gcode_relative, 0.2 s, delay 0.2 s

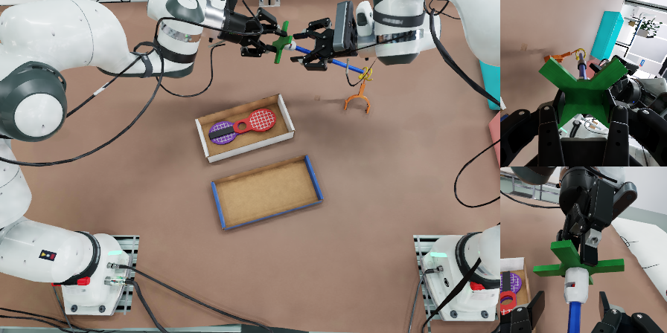R 564 -66 245, 21 89 -40, 97 -13 22, 65. L 570 -23 263, -2 -90 -43, 28 -42 86, 50. Camera -65 22 1036, 33 4 -94, 1 -100 -4

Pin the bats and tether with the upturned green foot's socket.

T1 G91 G1 X0.0 Y0.0 Z0.0 A0.0 B0.0 C0.0 S65.8
T2 G91 G1 X-0.3 Y0.1 Z0.0 A0.4 B-17.5 C-9.0 S9.9
